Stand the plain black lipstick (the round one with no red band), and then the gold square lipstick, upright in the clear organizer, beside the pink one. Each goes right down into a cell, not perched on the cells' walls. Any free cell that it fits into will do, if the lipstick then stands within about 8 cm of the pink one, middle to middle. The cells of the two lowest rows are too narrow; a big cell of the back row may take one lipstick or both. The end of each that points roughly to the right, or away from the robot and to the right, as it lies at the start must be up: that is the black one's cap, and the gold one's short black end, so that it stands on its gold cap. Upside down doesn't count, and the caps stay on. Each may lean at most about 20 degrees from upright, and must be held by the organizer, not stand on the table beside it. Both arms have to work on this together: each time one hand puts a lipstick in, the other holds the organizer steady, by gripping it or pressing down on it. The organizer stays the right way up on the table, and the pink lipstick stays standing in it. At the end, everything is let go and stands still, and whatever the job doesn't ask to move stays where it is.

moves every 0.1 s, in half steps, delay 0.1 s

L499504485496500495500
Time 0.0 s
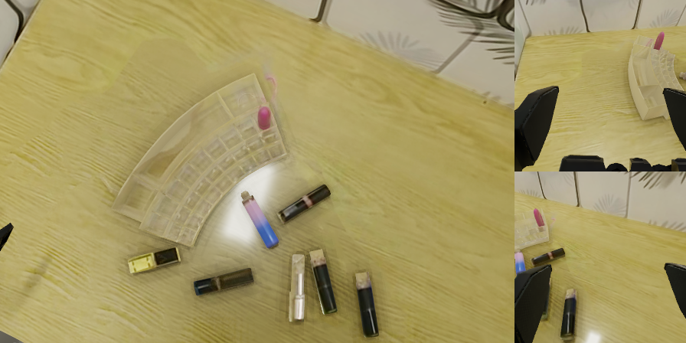C581 R548641226490527596599506509082e520650164 L418644267562526574577498436082e410656202

L499506473495498491500
L522512451484512489500
L546514434475530487500e473484456
L572518436465550490500e453470472
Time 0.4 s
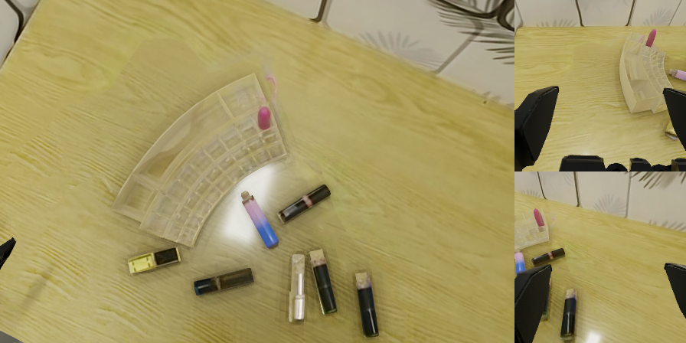C581 R548641226490527596599506509082e520650164 L420647259567530568573487433082e408655199

L591518444462562494500
L601518454464566499500
L599524456461566503500
L599526461463564508500
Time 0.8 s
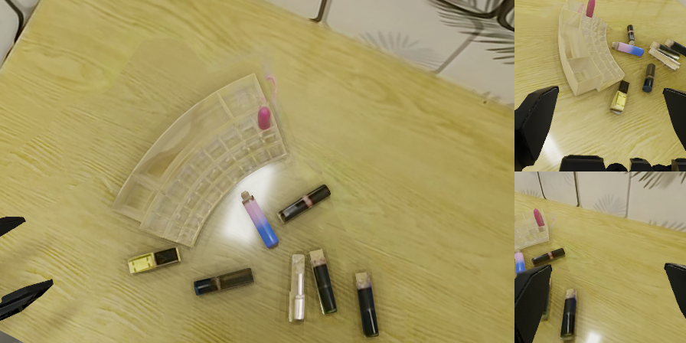C581 R548641226490527596599506509082e520650164 L436650251586541531544471415082e401649202

L597526463464560512500e478462579
L592528467466556518500e491462587
L592528465466554520500
L587532471470546523500
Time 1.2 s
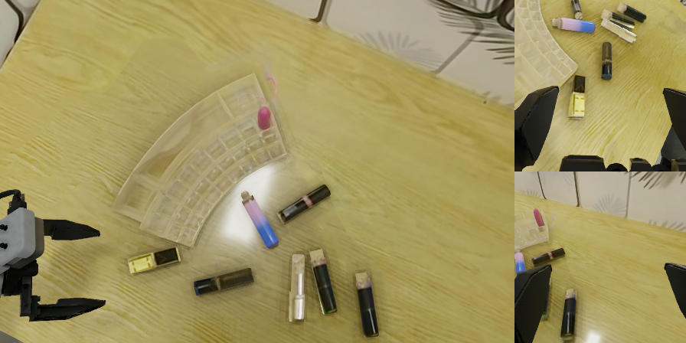C581 R548641226490527596599506509082e520650164 L453654247585552491515459410082e400644217

L581536471473542528500
L574538475479538532461
L569536479482534535461e568466583
L565536485490528539475e577464573
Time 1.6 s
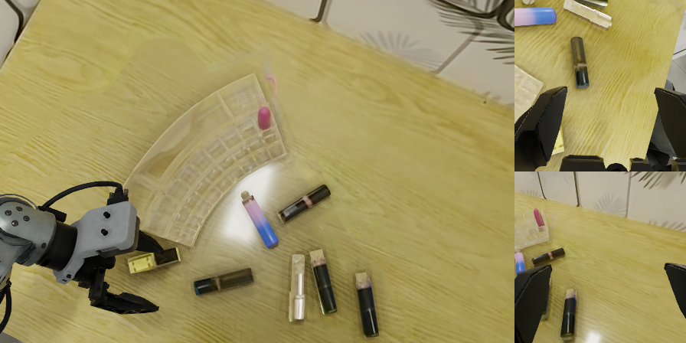C581 R548641226490527596599506509082e520650164 L468658244570563466501451413050e411639234

L561534486492524540494
L558538489500518544500
L556538496506514549500
L551536494511510551500
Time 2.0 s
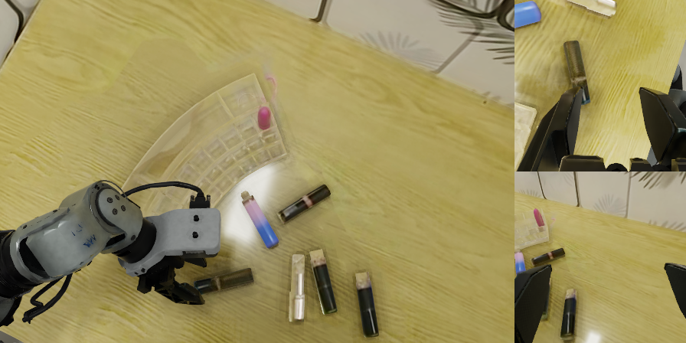C581 R548641226490527596599506509082e520650164 L480664242546578459501453412044e427631244

L546536497518506553500
L535534503525500555500
L528530510531496555500
L517528513534490552500
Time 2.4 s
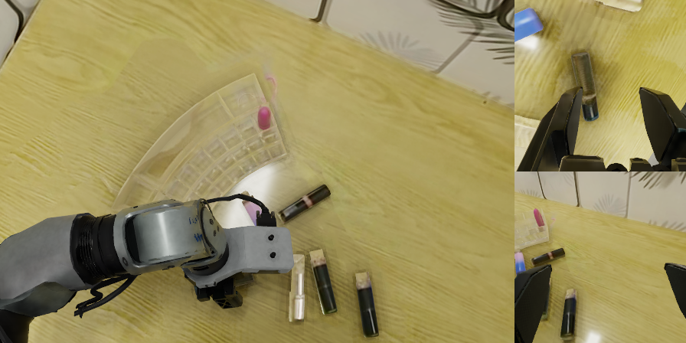C581 R548641226490527596599506509082e520650164 L488670242515594470510469406044e447620245

L512526517538488551500
L504518520533488542500
L501514523533488535500
L496506525524488522500
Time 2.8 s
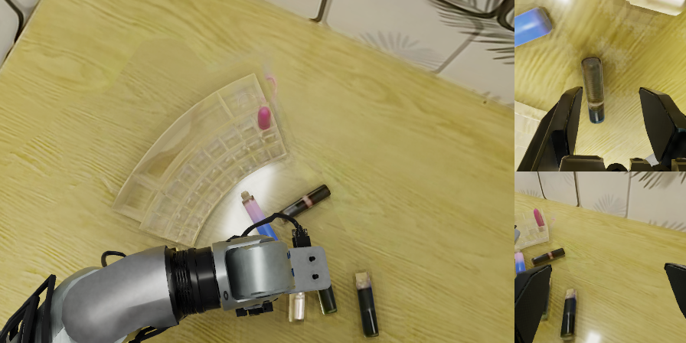C581 R548641226490527596599506509082e520650164 L490676242489599489518491402044e463615238

L497500522517492513500
L498494520510494505500
L503492514509498501500
L504490513506498500500
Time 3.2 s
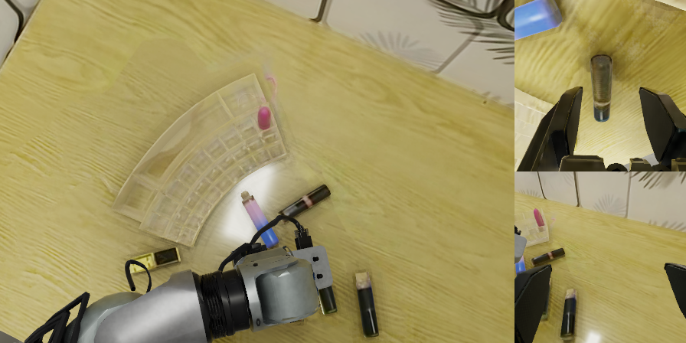C581 R548641226490527596599506509082e520650164 L489677243483598494521498402044e468615233

L507490508
L506490511
L504490513508498497500
L504492507
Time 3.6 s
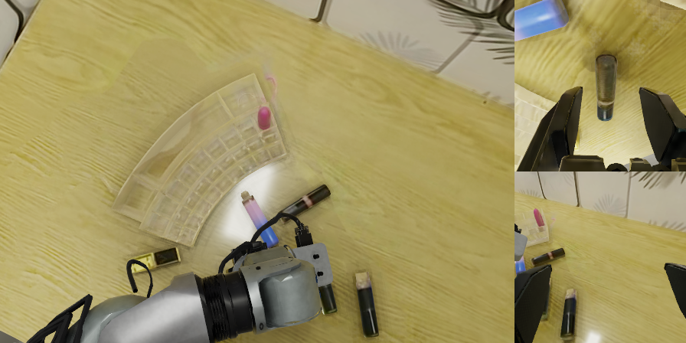C581 R548641226490527596599506509082e520650164 L489676245482598497522500402044e468615233

L503494497
L501498497
hold
hold
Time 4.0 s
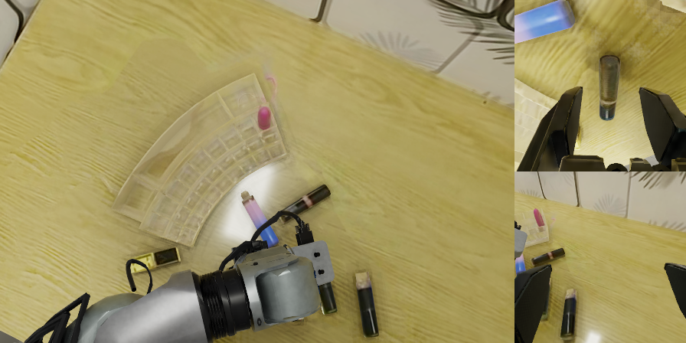C581 R548641226490527596599506509082e520650164 L489676244483598496522500403044e468614233

hold
hold
L500514500
L499530498
L497544497497498499500
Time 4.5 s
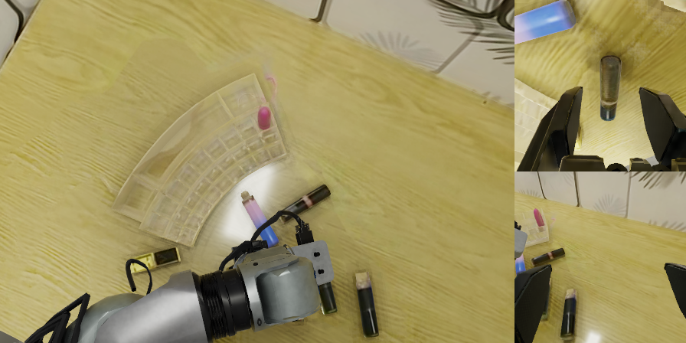C581 R548641226490527596599506509082e520650164 L489678244484599495522499402044e468616233

L494546502
L495538504
L497530503
L497518503
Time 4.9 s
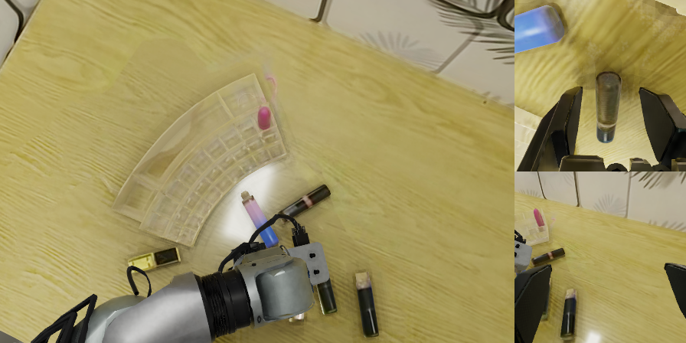C581 R548641226490527596599506509082e520650164 L489684244484599495523499403044e468619233

L494512502
L496506501501498502465
L497504499500498500465
L497502499500500500479
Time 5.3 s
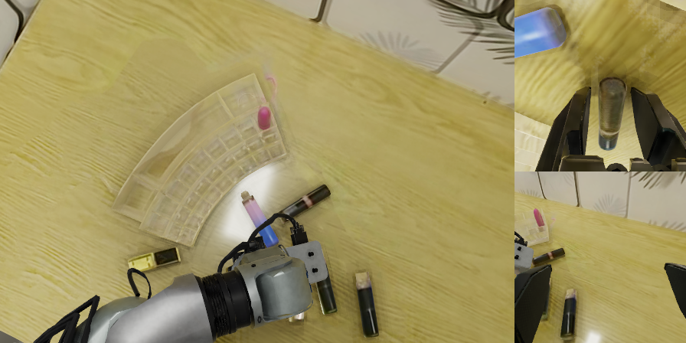C581 R548641226490527596599506509082e520650164 L489685244484599496523500403021e468620232

L497504499498500501490
L499504492498500501490
L497502499501500502490
hold
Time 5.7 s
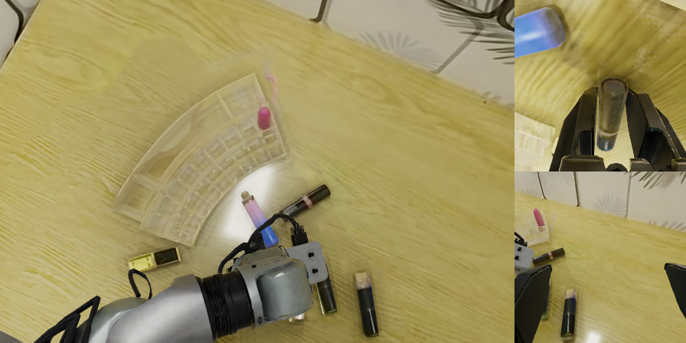C581 R548641226490527596599506509082e520650164 L489685244484599496524500403021e468620232

hold
hold
R489504506500496500500 L498492501
R480510511499492498500 L500482500
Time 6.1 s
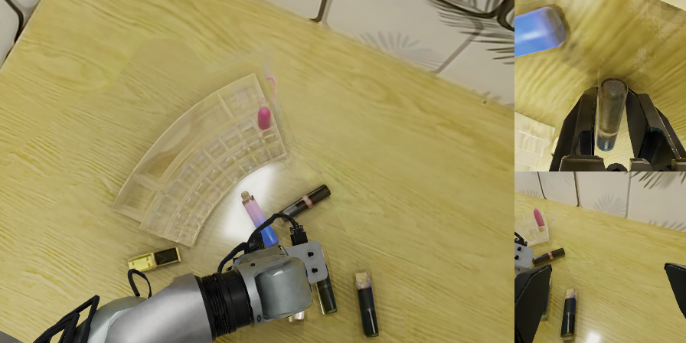C581 R548642226490527596599507509082e520651164 L489685244484599496524500403021e467620233

R453522524499482496500 L504462513501498491490
R432530535498476494500e481506487 L511444528503496484490
R414540545497468492500e479506488 L522436560508490468490
R403540551500462494500 L532436582515490455490
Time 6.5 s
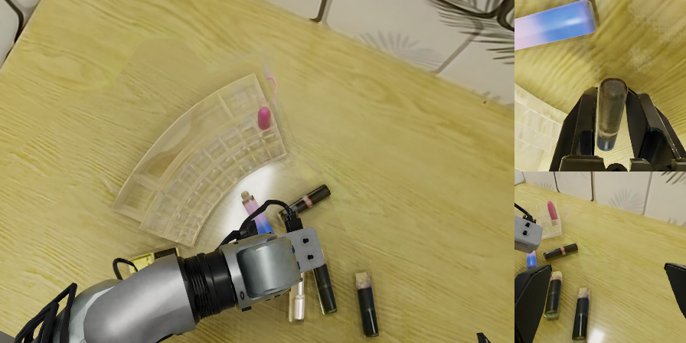C581 R539647231479530593598505521082e517652164 L489678250491600497527500404021e461617239

R399540552502460493500 L526438603524484446490
R403546551499460492500 L527436599529486442490
R401546552497460492500 L523436589531484441490
R401548552497458492500 L523432587535484440490
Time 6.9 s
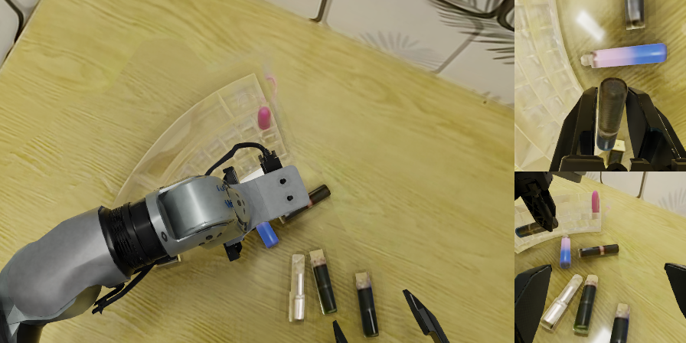C581 R521655240458531585590502544082e515653166 L489670269520597515540505409021e446615247

R398548549495460491500 L520432586539482439490
R398548547495460491500 L520430584542482437490
R395544545492460490460 L516428585544480437490
R395544545492462490460 L514426586547480438490
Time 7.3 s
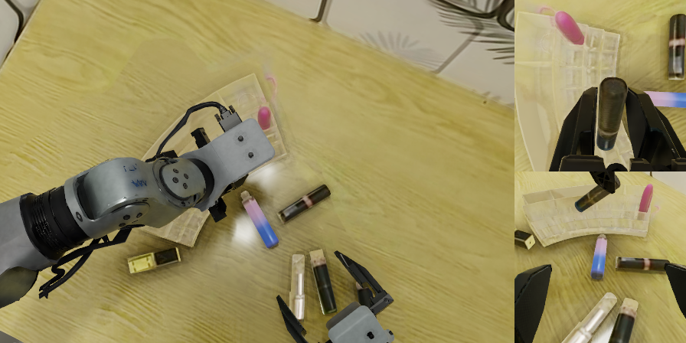C581 R504663248440536572577500564068e515654174 L488663284546580538555508417021e431619248

R392544544490464489460 L513428584547480438490
R392542542489464487465 L511430583547480438490
R391540540489466485478 L508436582545480439490
R392542538487468485491 L504440581544480441490
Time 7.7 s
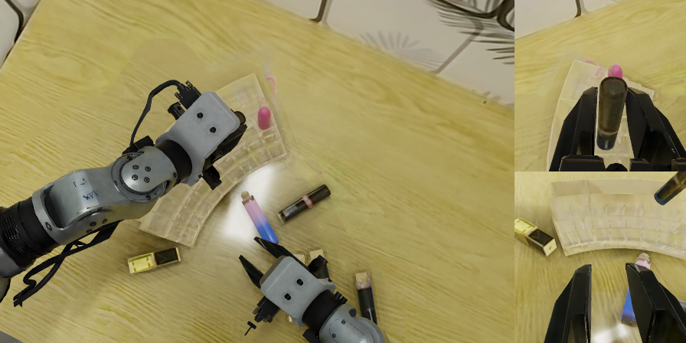C581 R486670256429544555561499579016e513654185 L489658297561551560567506426021e423627245

R405540532487474485500 L501450571538482449490
R420536527489478485500 L499462561534484457490
R446526516492484488500 L497470543525488468490
R466516511496490493500 L494476532518492479490
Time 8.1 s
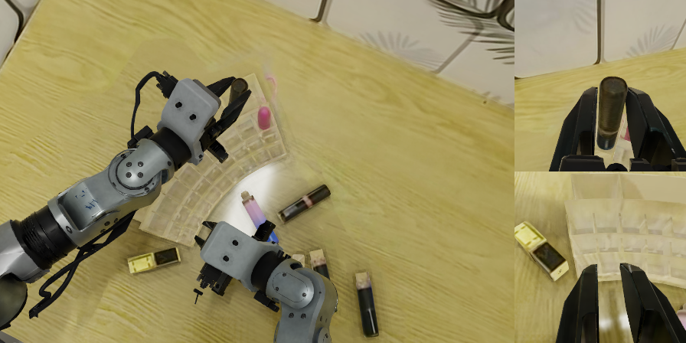C581 R472676260426553541550502587015e510652195 L490656306565525572574501433021e424635243

R483506506501494496500 L494476519511494488490
R487494506 L496478512506496494490
R490490508506496498500 L496480508505498496490
R492488507 L498480507505498496490
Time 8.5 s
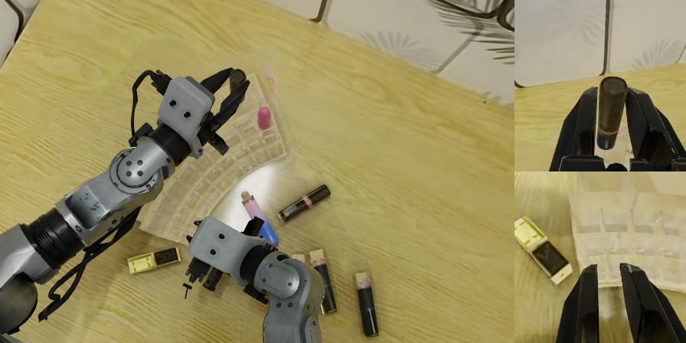C581 R471679260427556539548502588015e509652197 L489656307565520574575500434021e426636242

R492488507 L498480507505498496490
R492486507 L498480507504498494490
R494488506 L499484504
R495492504 L501488504
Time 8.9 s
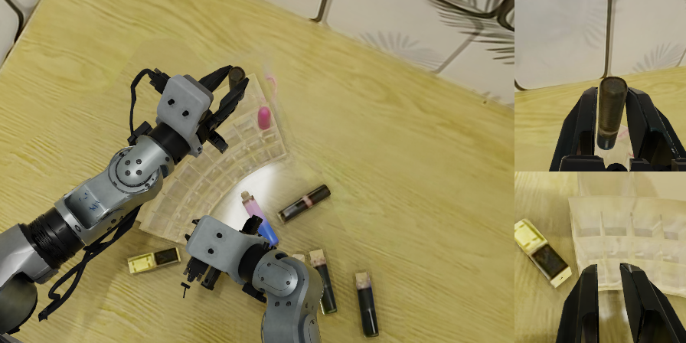C581 R470678261426555539547501588015e509652197 L489654308564518574576500435021e426636242

R497496503 L501496502
hold
hold
hold
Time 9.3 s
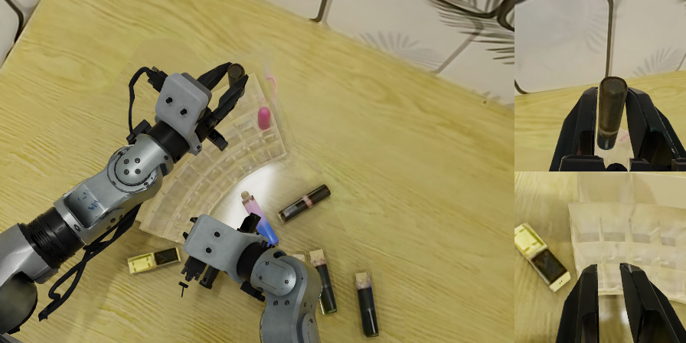C581 R470677261426555539547500588015e509651197 L489654308564517575576500435020e426636242

hold
R500512500 L500500500
R500524500 L500502500
R500532500499502503500 L502506499
R499534498 L500508500497500499490
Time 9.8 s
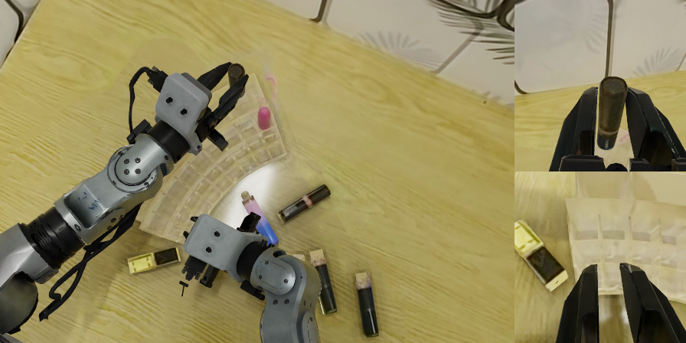C581 R470680262427555540547499588015e509652197 L489654308565517574576500435020e426637242

R504532492496502501485 L500512500
R509530489493502498485 L500514500497500497490
R509524491491504499500 L499516498
R511528488489504497500 L497514499
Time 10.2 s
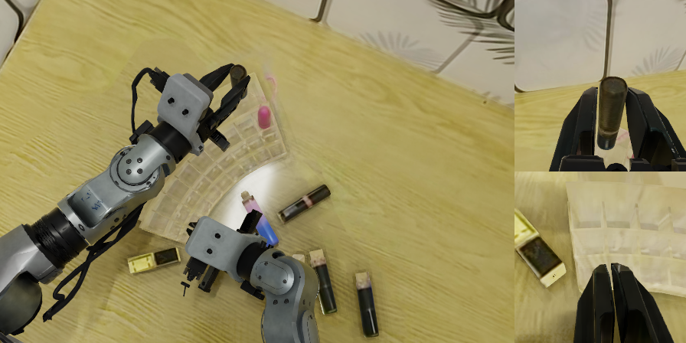C581 R470682261426554540547499588002e508652197 L489655308565517574575498434020e427637242

R511528488489504497500 L497526499
R511526488489504497500 L498538501
R511524488489504497499 L496546501
R509524489489506497499 L494548502
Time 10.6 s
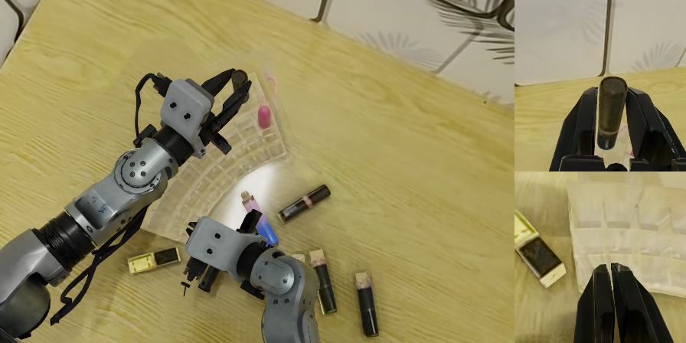C581 R470682262426554540547499589002e508652197 L489660308565516574575497434020e429640241

R511524488489506497499 L494544500
R511524490489506497499 L496540499
R511524490491504497499 L494528500
R511524490491504497499 L496522499
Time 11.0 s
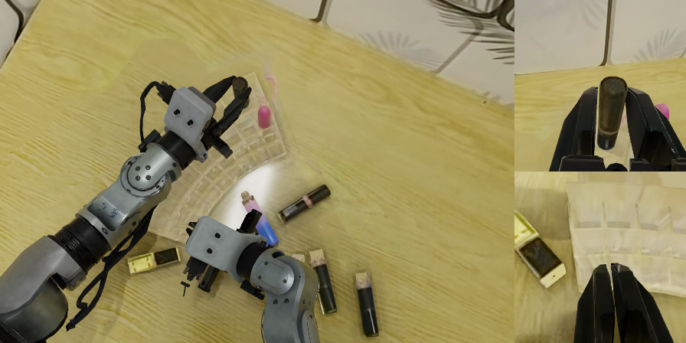C581 R470682262426554540547499588002e508652197 L489666308565516574575497434020e433642239

R511524490491504497499 L496516499
R509522491491504499499 L499512498
R509522491491504499499 L499508498498502501515
R509520491491504499499 L501508497498502501515
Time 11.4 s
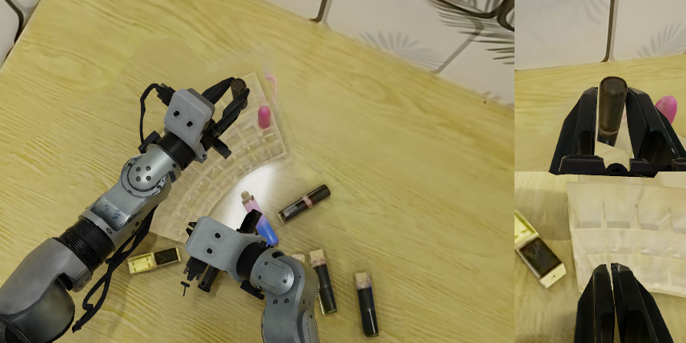C581 R470682262426554540547499588002e508652197 L489668309565517574576497435024e434642239

R509520491491504499499 L501506497500502500510
R509520491491504499499 L501504497
R509520491491504497499
R509520491491504497499 L501504497
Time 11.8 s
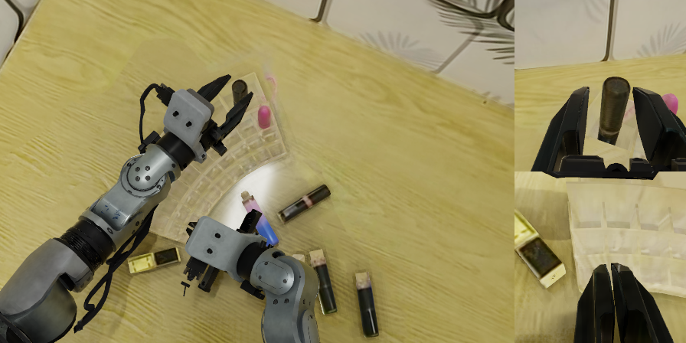C581 R470682262426554540547499588002e508652197 L489668308565516574575497434034e434642239

R509522491491504497499
R511524490491504497499
R511522490491504497499
R509522491491504499499
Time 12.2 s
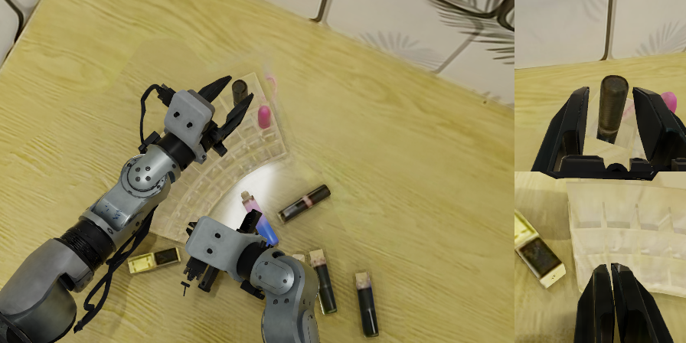C581 R470682262426554540547499588002e508652197 L489668308565516574575498434034e434642239

R509522491491504499499
R509520491491504499499
R509520491491504497499
R509520491491504497499
R509522491491504497499
R506516494493504498499 L496492495
R503508497497502499499 L493484492
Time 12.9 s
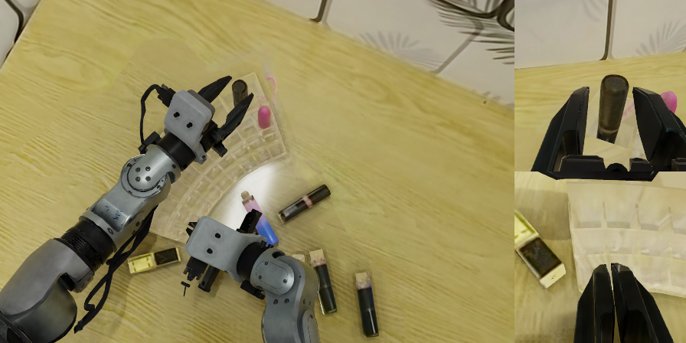C581 R470682262426554540547499588002e508652197 L488668308565516574575498434034e432642239

R502506499498500501514 L489474478496502506500
R502504499500500500513 L485466469492506509500
R501496497498500501509 L487480454483514525500
R498486494 L493498441475522538500
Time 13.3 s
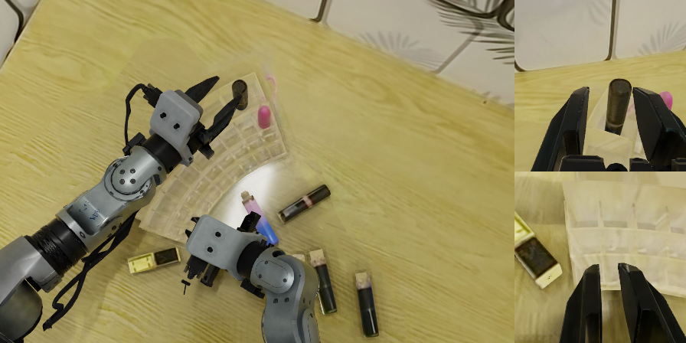C581 R470682262426554540547499588013e508652197 L484663305566523572574501432034e423639240

R503468484 L491514435470526548500
R507450477 L491516434468526549500
R519460443501498502500 L486520433466524551500
R527476415 L480522433465524552500
